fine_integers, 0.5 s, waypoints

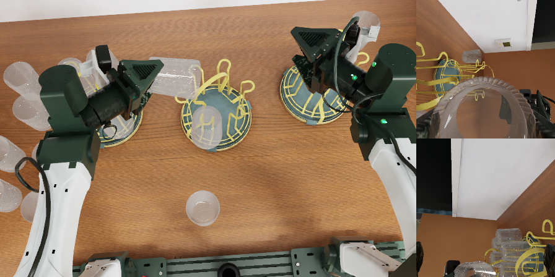R 398 -156 326, 76 63 -15, 0 -23 -97, 93. L 366 126 310, 62 -75 -24, 2 -29 96, 68. Camera 15 32 903, 34 0 -94, -6 -100 -2
39835,-15558,32612,-16790,6134,-7741,9260,36598,12595,31026,17928,4778,6074,6831

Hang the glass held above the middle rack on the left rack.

47306,-32972,30631,-21848,1878,-10886,9324,34993,21299,31892,22506,-419,8695,2730
